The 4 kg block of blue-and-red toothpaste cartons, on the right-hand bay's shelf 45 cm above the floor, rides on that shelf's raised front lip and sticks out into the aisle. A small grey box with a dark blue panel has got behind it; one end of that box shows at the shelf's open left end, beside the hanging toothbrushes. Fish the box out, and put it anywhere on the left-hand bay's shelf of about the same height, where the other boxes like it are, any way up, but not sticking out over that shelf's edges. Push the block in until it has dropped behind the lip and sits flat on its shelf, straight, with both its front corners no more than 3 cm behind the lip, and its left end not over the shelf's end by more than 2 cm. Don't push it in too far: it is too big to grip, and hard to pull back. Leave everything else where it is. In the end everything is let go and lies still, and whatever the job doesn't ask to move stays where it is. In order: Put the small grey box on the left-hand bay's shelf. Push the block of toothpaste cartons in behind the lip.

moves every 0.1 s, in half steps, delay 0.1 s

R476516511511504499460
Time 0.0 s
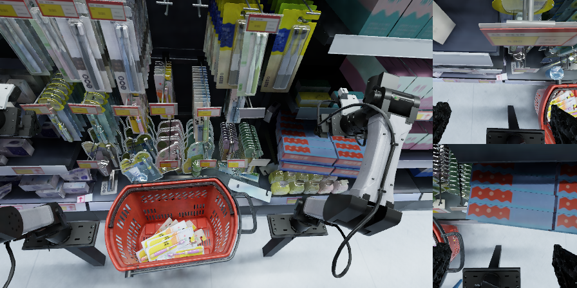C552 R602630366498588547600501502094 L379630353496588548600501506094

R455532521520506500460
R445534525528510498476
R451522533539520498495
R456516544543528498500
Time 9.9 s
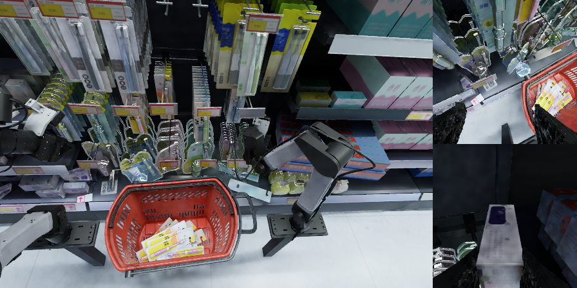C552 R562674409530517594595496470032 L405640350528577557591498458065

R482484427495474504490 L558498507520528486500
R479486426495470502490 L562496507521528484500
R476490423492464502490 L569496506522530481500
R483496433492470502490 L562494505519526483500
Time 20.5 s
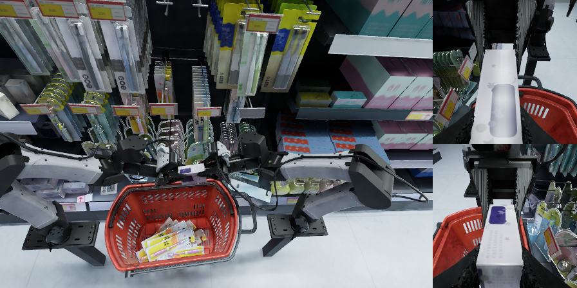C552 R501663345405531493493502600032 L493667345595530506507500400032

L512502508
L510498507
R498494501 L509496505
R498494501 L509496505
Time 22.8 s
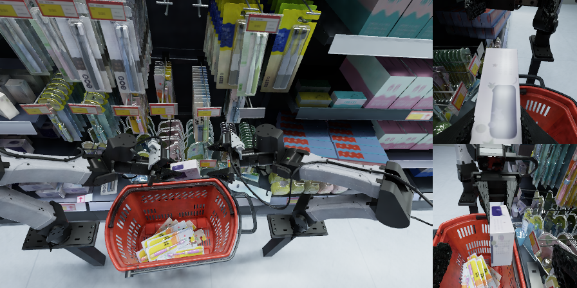C552 R509651347404529502502497600094 L486664346595530511512500401032

R583558513485526458500 L395524515495476518490
R587542513488530464500 L389518518496472515490
R586540516486532465500 L390524515494470516490
R581550514484532465500 L399534509490472518490
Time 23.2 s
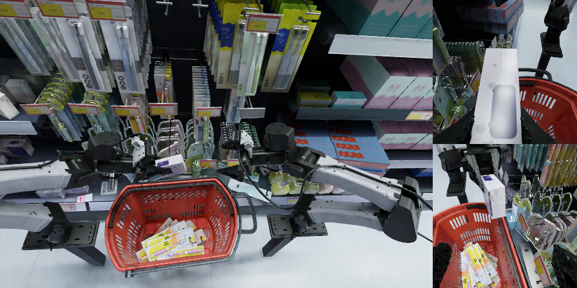C552 R519650350408537515516499599094 L473662349592532521523500403032

R584552516481534463500 L399540509489468518490
R587550517479538463500 L396542508487466519490
R580546516479534468500 L405544508489468518490
R584546515477536469500 L404544506487466519490
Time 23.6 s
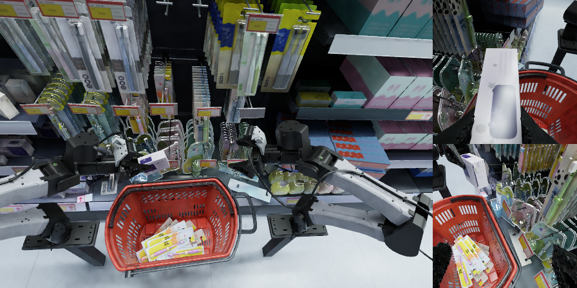C552 R529647354415544529532499595094 L460661351587535534536500407032

R590548514475538470500 L400548506484464518490
R581548509476534471500 L409548504484466518490
R582544506476536471500 L405548504483466516490
R586546505474538472500 L404552502481464517490
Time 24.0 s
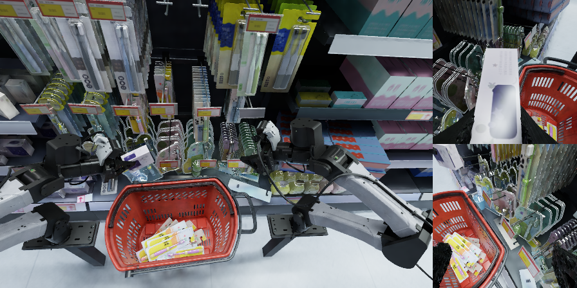C552 R540646358424550543549500587094 L447661353579539547551500414032

R579546504475534474500 L410548501483468516490
R585546503474536477500 L412544494484470514490
R588546500472536478500 L409544493486468513490
R578546497473532479500 L419540491487472510490
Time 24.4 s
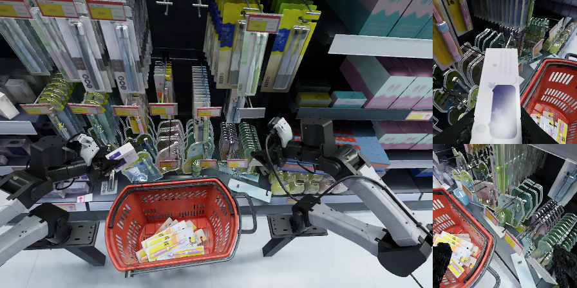C552 R550644361436555554565501576094 L433663355567543560567500425032

R579544495473532479500 L423538485486474508490
R580544492472534482500 L421538481485476507490
R575544492473532484500 L430534481489478505490
R576542489471532485500 L432530476493480503490
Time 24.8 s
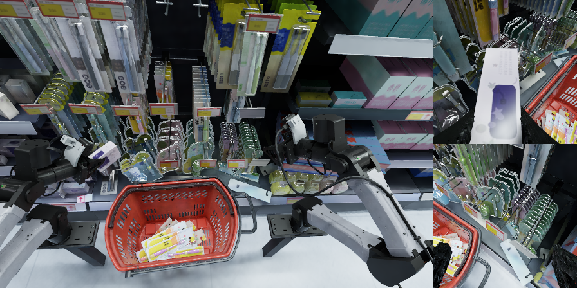C552 R562643363450560563579501562094 L418666357552548571581501441032

R577544487469532485500 L437526472494482501490
R568542486472528486500 L442526474493484499490
R566544485470524487500 L445526470495486498490
R565544483468522488500 L450524468498488496490
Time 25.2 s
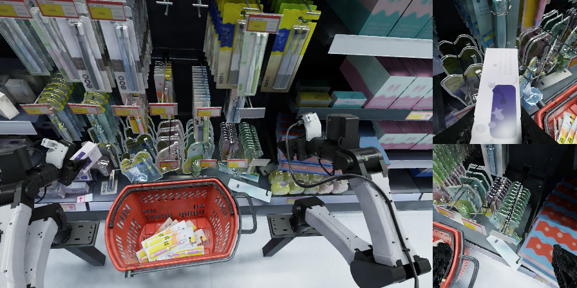C552 R575642365467563570591501542094 L404669356536550579591502458032

R560542486469520490500 L456520472499490494490
R556548483470516492500 L459520473501492493490
R556552479470512496500 L462516474503492492490
R554550478473510499500 L465510476506492493490
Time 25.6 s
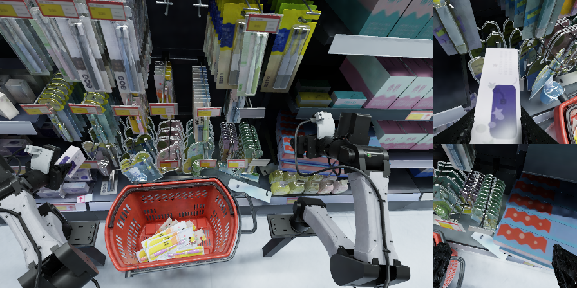C552 R588642366484567573597498522094 L390673353522552582596502473032

R550550475477504502500 L462504480510490493490
R547552472483496506500 L462502484511488495490
R545554473486494508500 L461502487513486494490
R538558472490486511500 L460500494513484494490
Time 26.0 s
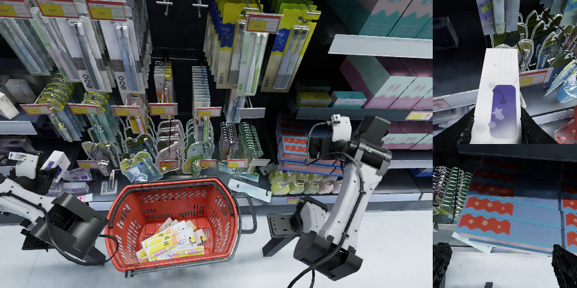C552 R604643364502569572600494503094 L378677350511553584599502485032

R528560474496478515500 L459502501513482494490
R530564473500476520500 L452504505511480495490
R505560482502474523500 L465504505511482495490
R499558489507472525500 L462514509510478489490
